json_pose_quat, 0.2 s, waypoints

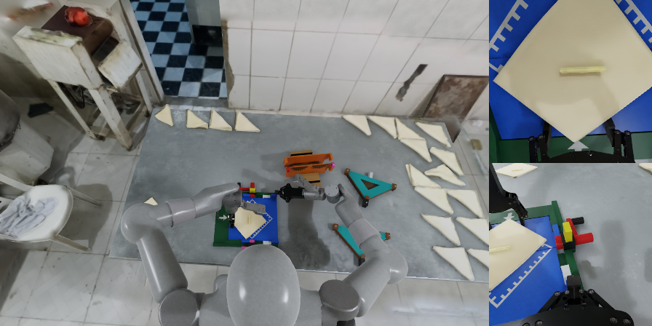R 494 -120 66, 20 90 -38, 98 -22 0, 0. L 387 96 21, 0 1 -100, -100 3 0, 70. Camera 14 45 1227, 49 -1 -87, -1 -100 0
{"right": {"position": [0.494, -0.120, 0.066], "rotation": [0.349, -0.649, -0.518, -0.435], "gripper": 0.000}, "left": {"position": [0.387, 0.096, 0.021], "rotation": [0.002, -0.696, 0.718, 0.003], "gripper": 0.070}}

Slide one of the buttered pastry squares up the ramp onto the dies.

{"right": {"rotation": [0.349, -0.649, -0.517, -0.434]}, "left": {"position": [0.388, 0.076, 0.021], "rotation": [-0.001, -0.698, 0.716, 0.001]}}
